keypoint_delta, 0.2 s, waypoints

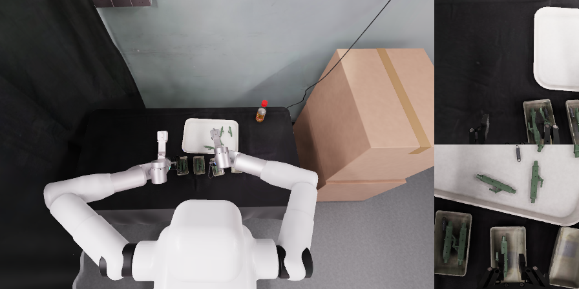R 21 1132 455, -5 96 29, 98 -1 19, 21. L -224 1092 467, -4 81 58, 100 0 7, 69. Camera 1184, 1 90 45, 100 -1 0

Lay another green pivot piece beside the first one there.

R506494530494499504502499506 L500500500505499501496500499
